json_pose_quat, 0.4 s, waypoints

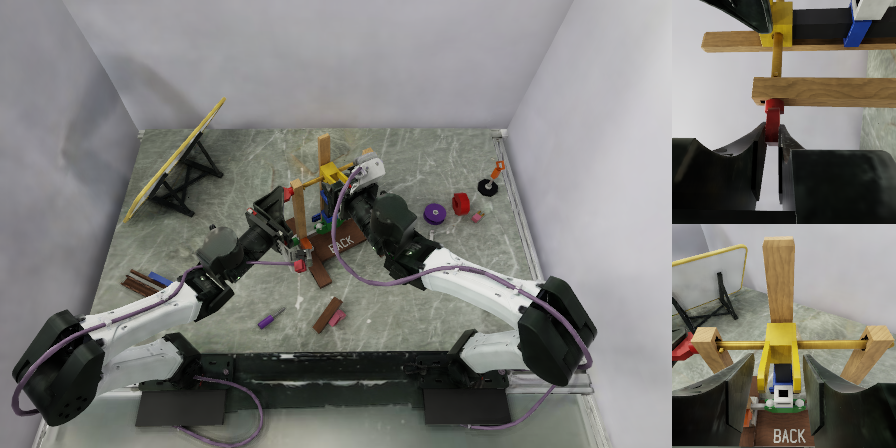R 332 -26 283, 88 48 2, 48 -88 -1, 47. L 306 92 265, 77 -64 3, 6 2 -100, 11. Camera -180 -11 963, 51 -2 -86, -1 -100 1
{"right": {"position": [0.332, -0.026, 0.283], "rotation": [0.182, -0.680, -0.171, -0.689], "gripper": 0.047}, "left": {"position": [0.306, 0.092, 0.265], "rotation": [0.323, -0.279, 0.637, -0.641], "gripper": 0.011}}

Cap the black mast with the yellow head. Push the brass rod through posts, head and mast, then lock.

{"right": {"rotation": [0.182, -0.679, -0.170, -0.690], "gripper": 0.048}, "left": {"position": [0.306, 0.092, 0.262], "rotation": [0.319, -0.284, 0.639, -0.640], "gripper": 0.032}}
